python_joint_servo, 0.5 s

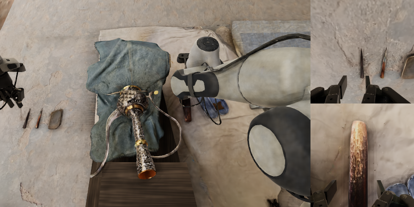R joints 5 30 9 -119 -1 152 10, 589 -319 44, 6 7 -100, 6 -100 -7, 74. L joints 8 28 -10 -110 6 110 -5, 495 469 90, -45 3 -89, -1 -100 -3, 37. Camera 165 -211 872, 39 4 -92, 1 -100 -4
right.servo_j([0.079, 0.530, 0.159, -2.074, -0.025, 2.659, 0.168])
right.gripper.move(0.074)
left.servo_j([0.140, 0.496, -0.183, -1.913, 0.105, 1.919, -0.095])
left.gripper.move(0.037)

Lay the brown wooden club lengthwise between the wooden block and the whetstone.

right.servo_j([0.122, 0.584, 0.120, -2.047, -0.056, 2.694, 0.220])
left.servo_j([0.154, 0.334, -0.194, -1.983, 0.048, 1.903, -0.070])
